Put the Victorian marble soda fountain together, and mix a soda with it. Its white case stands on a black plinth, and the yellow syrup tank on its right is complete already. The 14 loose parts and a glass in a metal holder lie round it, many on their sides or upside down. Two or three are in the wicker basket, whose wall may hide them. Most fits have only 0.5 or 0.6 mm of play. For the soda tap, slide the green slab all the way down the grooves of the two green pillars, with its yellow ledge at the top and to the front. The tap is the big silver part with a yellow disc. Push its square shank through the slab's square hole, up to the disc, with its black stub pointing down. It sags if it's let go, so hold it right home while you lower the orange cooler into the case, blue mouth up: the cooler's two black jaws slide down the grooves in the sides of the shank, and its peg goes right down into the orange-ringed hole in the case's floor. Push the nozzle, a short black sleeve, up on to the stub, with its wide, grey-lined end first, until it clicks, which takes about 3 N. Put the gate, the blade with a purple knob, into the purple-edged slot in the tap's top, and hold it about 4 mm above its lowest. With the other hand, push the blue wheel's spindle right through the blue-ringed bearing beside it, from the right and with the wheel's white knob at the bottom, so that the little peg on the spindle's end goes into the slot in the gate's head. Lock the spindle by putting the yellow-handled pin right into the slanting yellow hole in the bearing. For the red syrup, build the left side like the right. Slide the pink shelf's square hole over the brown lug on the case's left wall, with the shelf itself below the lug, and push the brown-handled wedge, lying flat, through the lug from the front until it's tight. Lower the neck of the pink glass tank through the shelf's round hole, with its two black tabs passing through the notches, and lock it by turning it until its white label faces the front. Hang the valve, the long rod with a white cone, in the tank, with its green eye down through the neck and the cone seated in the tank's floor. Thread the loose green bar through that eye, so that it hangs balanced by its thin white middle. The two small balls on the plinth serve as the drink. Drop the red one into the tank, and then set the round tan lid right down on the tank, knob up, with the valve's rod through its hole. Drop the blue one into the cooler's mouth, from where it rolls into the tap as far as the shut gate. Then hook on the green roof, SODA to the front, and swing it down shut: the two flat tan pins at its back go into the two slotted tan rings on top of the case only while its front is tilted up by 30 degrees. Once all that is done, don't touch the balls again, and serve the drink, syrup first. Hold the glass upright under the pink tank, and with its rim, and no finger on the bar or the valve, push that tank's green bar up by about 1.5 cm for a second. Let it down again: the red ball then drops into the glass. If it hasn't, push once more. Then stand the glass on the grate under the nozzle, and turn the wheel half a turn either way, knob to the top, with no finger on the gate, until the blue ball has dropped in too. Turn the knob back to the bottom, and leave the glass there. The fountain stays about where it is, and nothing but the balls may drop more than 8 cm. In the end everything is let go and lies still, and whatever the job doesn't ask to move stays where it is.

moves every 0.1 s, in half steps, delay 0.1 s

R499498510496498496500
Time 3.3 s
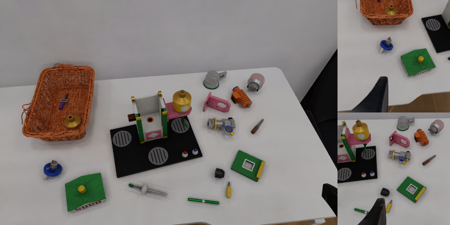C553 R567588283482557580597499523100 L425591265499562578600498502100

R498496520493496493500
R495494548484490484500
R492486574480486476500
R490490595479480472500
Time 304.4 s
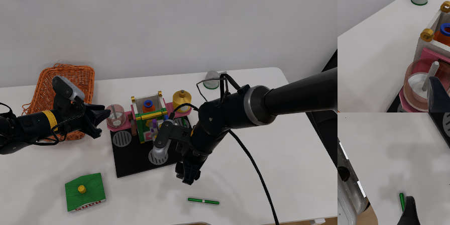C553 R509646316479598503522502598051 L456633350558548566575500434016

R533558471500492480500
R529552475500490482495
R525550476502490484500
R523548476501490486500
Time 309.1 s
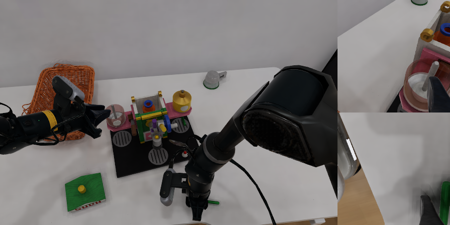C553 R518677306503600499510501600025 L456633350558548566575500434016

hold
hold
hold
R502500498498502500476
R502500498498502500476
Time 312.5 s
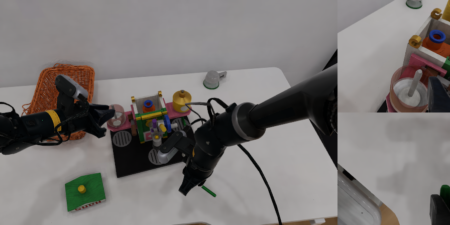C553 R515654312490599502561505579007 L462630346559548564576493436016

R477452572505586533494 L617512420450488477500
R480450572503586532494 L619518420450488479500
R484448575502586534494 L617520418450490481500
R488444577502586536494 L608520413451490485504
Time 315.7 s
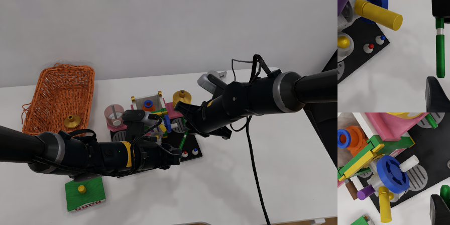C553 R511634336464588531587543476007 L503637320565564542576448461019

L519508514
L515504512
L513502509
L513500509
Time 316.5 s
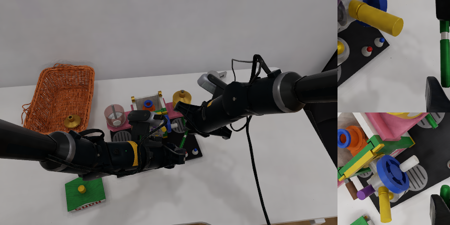C553 R511634336464588531587543477007 L506639321565564542576448461019

L507498507
L505498507
L505496507
L504498504
hold
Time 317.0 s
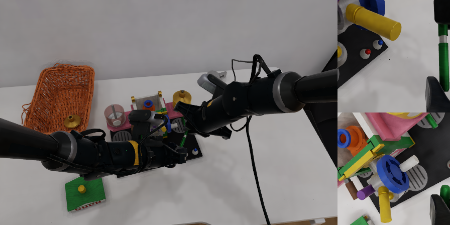C553 R511634336464588531587543477007 L506638321566562542575448460019

hold
hold
L498500500500500500480
L498500500500500500480
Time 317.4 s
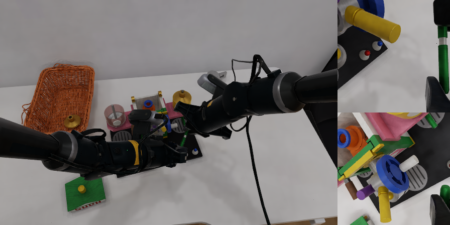C553 R511634336464588531587543477007 L507638322566562542575447460014

L498500500500500500493
L498500500500498500493
L498500500500498500493
hold
hold
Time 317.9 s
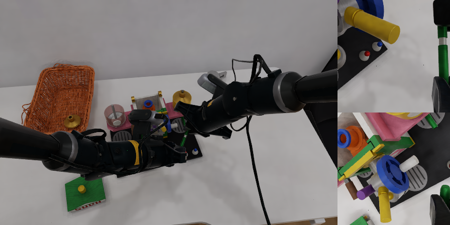C553 R511634337464588531587543477007 L507638322566562543575448460007

hold
hold
R498502498500500500514
R496502498500500500510
R502494496500500500506
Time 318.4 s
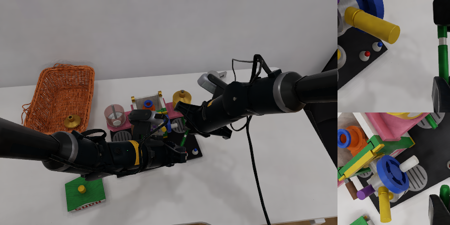C553 R511634336464588531587543477014 L507638322566562543575448460007

R506486497
R513472491
R518460484
R518462484
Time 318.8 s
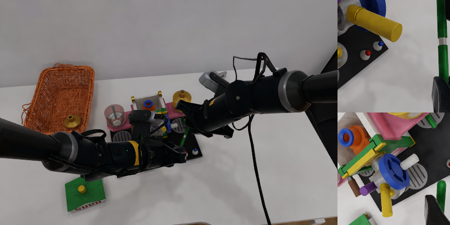C553 R512631336464588531587544477017 L506638322565562543576447461008

R515470488
R511486493
R506496497
R504500498
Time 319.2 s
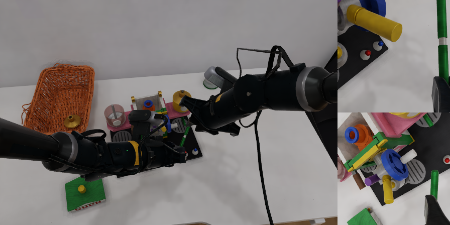C553 R514626334464588531587544477017 L506638322565562543576447461008

R504502498
hold
hold
hold
hold
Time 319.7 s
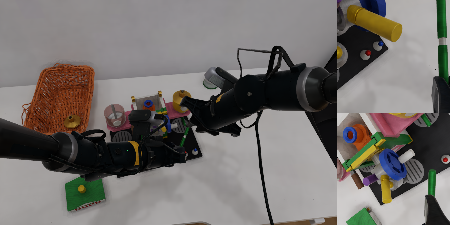C553 R514626334464588531587544477017 L506638322565562543576447461008

hold
R489500505502492498500 L489502487494494495493
R479498510504482496500 L481506472491488493493
R451498525515458493500 L445522450481472494493
R428500539521440492500 L414534437472460497493
R411504545527426491500 L388552434469452505493
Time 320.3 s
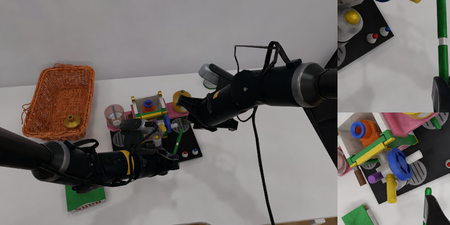C553 R511626336462588530590542491017 L500641316563565544578443473008

R403504542529420491500 L375564441467450513493
R398506538533416491500 L375570465470444515493
R398506534535416494500 L377572485472438515493
R398506530539418496500 L407566543485432505493
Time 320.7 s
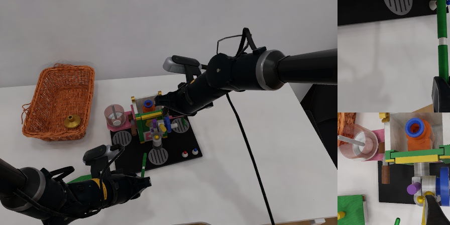C553 R497627345454585526586536536017 L481651306545577546584447507008

R399506528540418498500 L433562586498428496493
R397506526544420501500 L473540628518434484493
R399506522546420503500 L500518655533442475493
R402506518548424505500 L511504632533458477493
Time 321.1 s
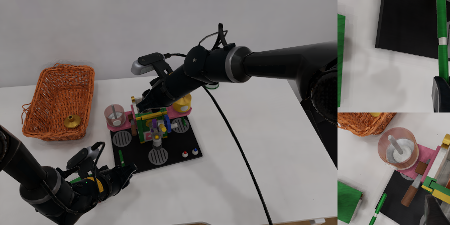C553 R482628351444580521560522577017 L471660319527576559575445537008

R406504516548428507500 L510498600528470483493
R425502510538444506500 L503500553515484491493
R441500504528458505500 L499502526507490495493
R464500498516476504500 L499504510
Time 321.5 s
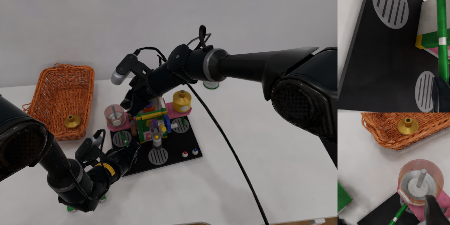C553 R469629355435574517527501596017 L473660333524565572564434539008

R478500496508488503500 L497504506
R484500494502494504500 L497502506
R486500495 L499502506
R488502495 L499502506
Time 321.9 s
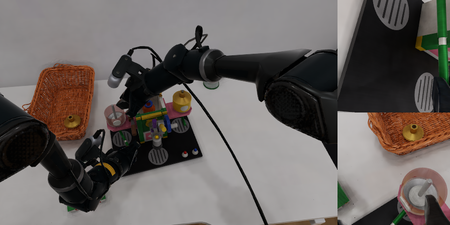C553 R467629355433573516520497598017 L473661334523565573563433539008

R488502497 L500502504
R490502497
R492500497
R496498498
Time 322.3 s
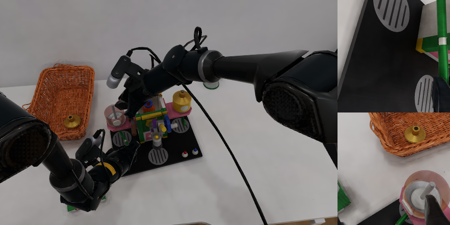C553 R466629354432572515520498598017 L473661334523564573563433540008

hold
hold
hold
R496504502
R492508501
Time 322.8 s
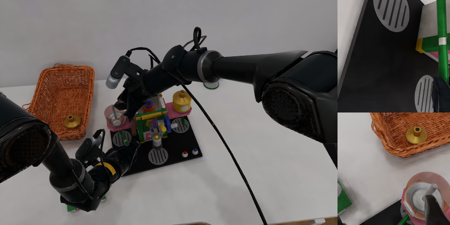C553 R465629354432572515519498598017 L473661335523564573563433540008

R484516502
R480522502
R479522504
R487514505
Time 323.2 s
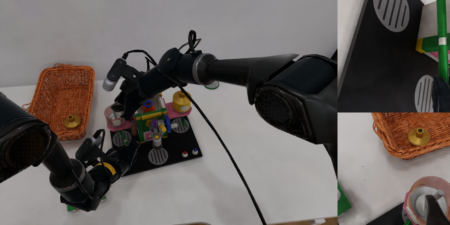C553 R463632354432572514518498598017 L473661335523564573563433540008

R491512505
R491510507
R489512509
R489512509
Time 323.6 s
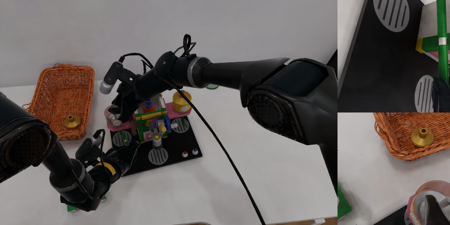C553 R460634354432572513517498598017 L473661335523564573563433540008

R493510507
R495510508
R497508508
R499506508
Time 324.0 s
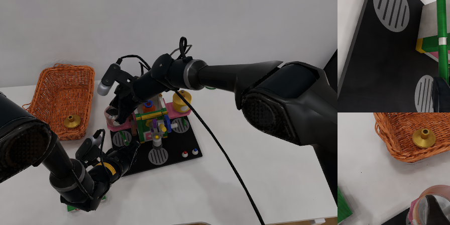C553 R459635354431572513517499598017 L473661335523564573563433540008

R501504508
R501502508
R501500508
R501500506
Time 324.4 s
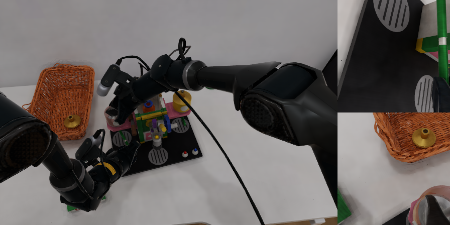C553 R459636354432572513518499598017 L473661335523564573563433540008

R502500504
hold
hold
hold
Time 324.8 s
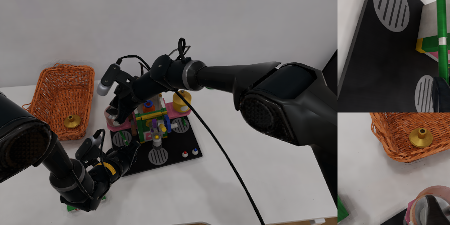C553 R459636355432572514519498598017 L473661335523564573563433540008

R500500500500502500484
R500500500500502500484
R500500500500500500495
R500500500500500500495
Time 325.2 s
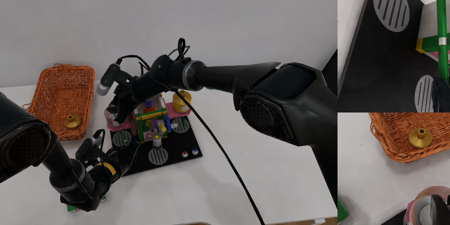C553 R459636355432572515519498598007 L473661335523564573563433540008

R500500498500500500495
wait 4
L504500502
L505498507500496500493
L507500509500494500493
L508502505498494500493
L508506499
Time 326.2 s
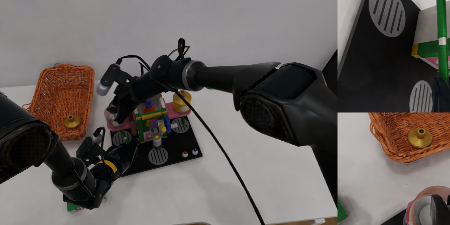C553 R459636355432572515519498598006 L473660337521563575560431540008

L507508495
L505506492
L505506492
L505506492
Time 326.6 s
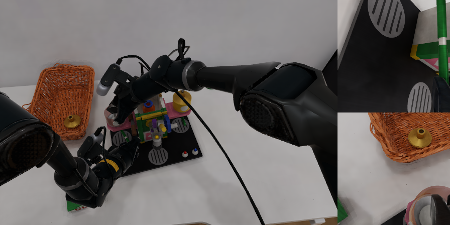C553 R459636355432572515519498598006 L474660337520563575560431542008

L503504494
L502502496
hold
hold
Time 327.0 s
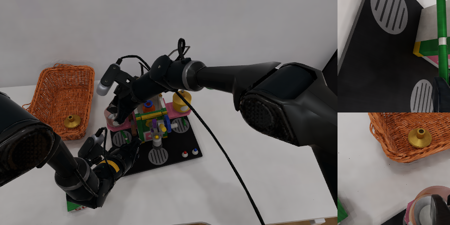C553 R459636355432572515520498598006 L474661336520564574561433542008

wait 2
L498498502502498500493
L498498504
L495498506
L493498507
L493498509
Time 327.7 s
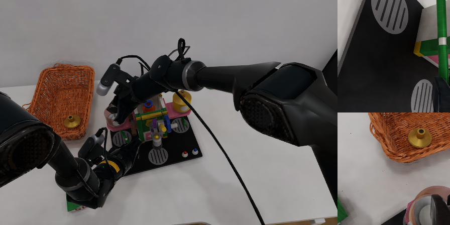C553 R459636355432572515520498598006 L474661336520564574561433542008

L493498511
L493498511
L493500509
L493500507
L496500504
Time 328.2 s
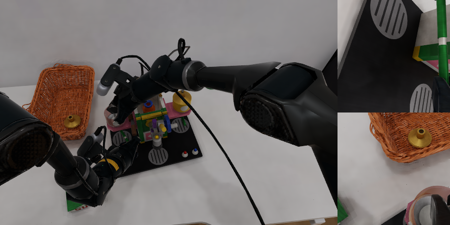C553 R459636355432572515520498598006 L473661338519564575560432542008

L498500504
L498500504
L498500504
hold
hold
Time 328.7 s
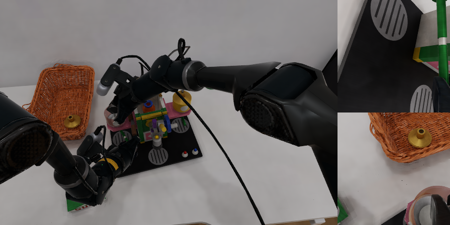C553 R459636355432572515520498598006 L473661338519564575560432542008

hold
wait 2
L496500504
L493500507
L491500513
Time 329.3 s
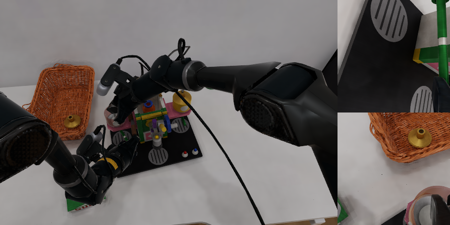C553 R459636355432572515520498598006 L473661338519564575560432542008

L490500517
L488502521
L490502519
L493500513500500502493
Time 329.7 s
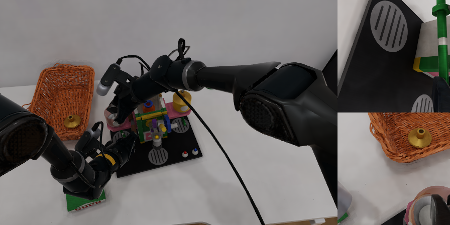C553 R459636355432572515520498598006 L471661341519564575560432542008

L493502511
L493502511
L491500513
L493500511
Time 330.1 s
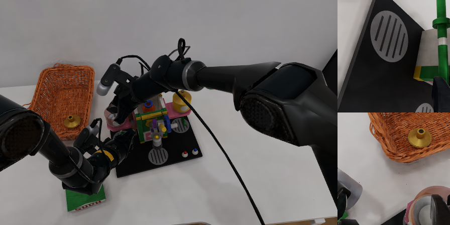C553 R459636355432572515520498598006 L469661344519564575561433542008

L495502510
L497502506
hold
hold
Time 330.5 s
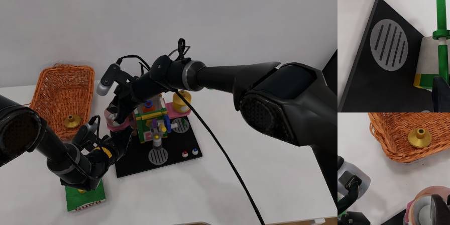C553 R459636355432572515520498598006 L468661345518564575560433542008

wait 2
L500502498502506500493
L498504498502512500493
L498504500502510500493
L498504500500506500493
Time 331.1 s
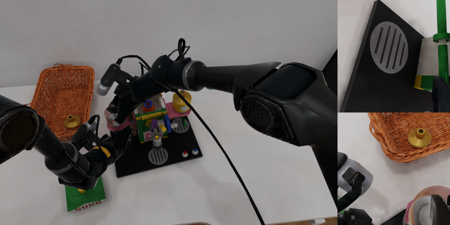C553 R459636355432572515520498598006 L467661346520563575562433540008

L500504498
L500504500
hold
hold
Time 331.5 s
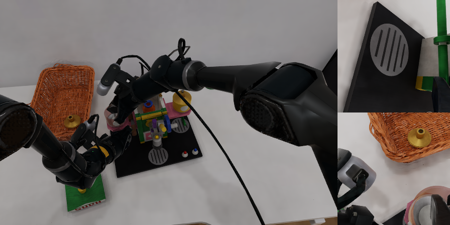C553 R459636355432572515520498598006 L467661346522563574563433539008

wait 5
L500502500500500500514
L500502500500500500510
L500502500500500500506
hold
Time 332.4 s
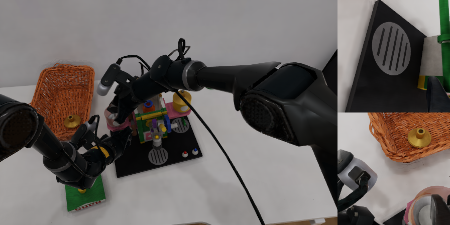C553 R459636355432572515520497598006 L467662346522564574563433539017

L500494502
L500496502
L498490496
L497486490
L493476475
L490468463
L492468463502502500500
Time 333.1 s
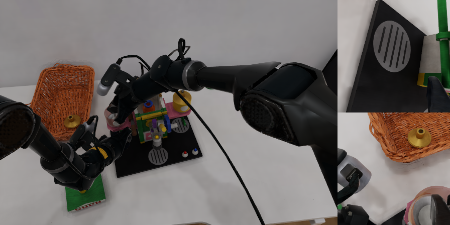C553 R459636355432572515520497598006 L466661344522564574564433539017

L493472471
L496480483
L497488492
L498492496
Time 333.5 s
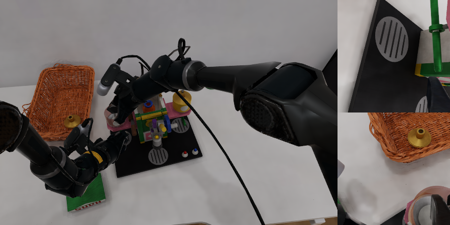C553 R459636355432572515520497598006 L465657340523564573564433538017

L498492496
L498494496
L498494496
L500494498
L500496498
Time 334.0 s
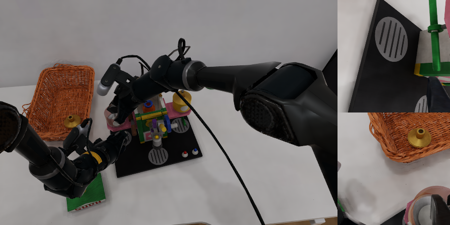C553 R459636355432572515520497598006 L465657340523564574564433538017

hold
hold
hold
hold
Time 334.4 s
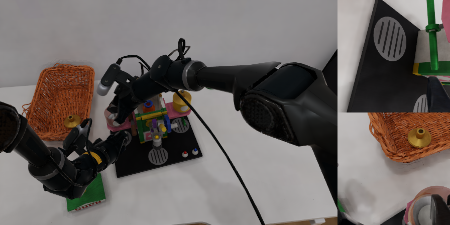C553 R459636355432572515520497598006 L465656339523563574564433538017

R502500502500500500514
R502500502500500500510
R508496503500500500506
R514490503
R526478499
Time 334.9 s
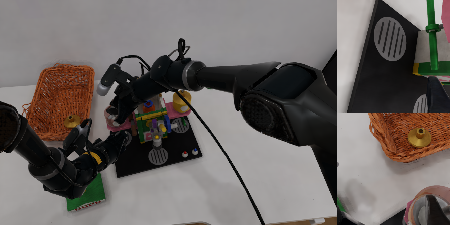C553 R459636355432572515519498598016 L465656340523563574564433538017

R536464498
R534462501
R528468505
R517480506
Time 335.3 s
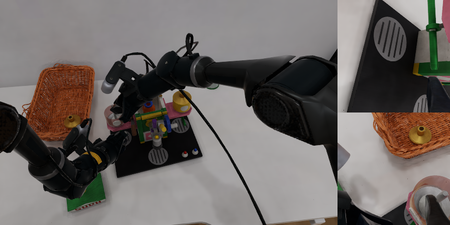C553 R463632354432572515519498598016 L465656340523563574564433538017

R512490503
R508494503
R506494505
R505494507
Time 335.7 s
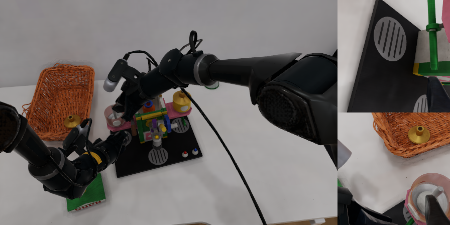C553 R464631353432572515519498598016 L465656340523563574564433538017

R505492507
R505494507
R504494504
hold
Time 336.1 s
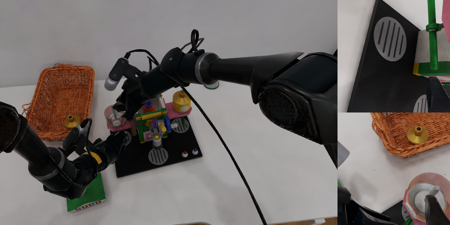C553 R465630354432572515519498598016 L465656340523563574564433538017

hold
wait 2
R507490491506500497500 L496484500
R514478481513498493500 L490470499502498500500
R541464458526490483500 L476436502506498501500
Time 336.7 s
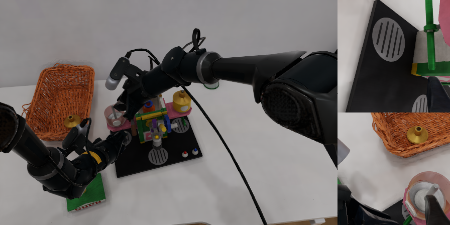C553 R466629353432572515519498598016 L465655340523562575564432537017

R559456438541482474500 L463412504510496501500
R577476415546468467500 L455394526514494503500
R586498404544460460500 L453390545518494504500
R591532401537452456505 L453396570519492506500
